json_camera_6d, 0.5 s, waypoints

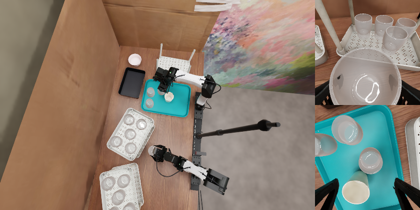R 44 -151 1233, -20 21 96, 42 -86 27, 82. L -29 340 1150, -81 -16 57, 34 -92 22, 70. Camera 1310, 0 -27 -96
{"right": {"position": [0.044, -0.151, 1.233], "rotation": [-0.886, -0.456, -0.081, 0.420, -0.865, 0.275], "gripper": 0.082}, "left": {"position": [-0.029, 0.340, 1.150], "rotation": [-0.482, -0.370, -0.794, 0.336, -0.915, 0.223], "gripper": 0.070}}

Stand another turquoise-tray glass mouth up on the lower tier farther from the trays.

{"right": {"position": [0.049, -0.150, 1.256], "rotation": [-0.892, -0.450, -0.042, 0.428, -0.870, 0.244], "gripper": 0.082}, "left": {"position": [-0.048, 0.336, 1.140], "rotation": [-0.465, -0.377, -0.801, 0.315, -0.916, 0.249], "gripper": 0.052}}
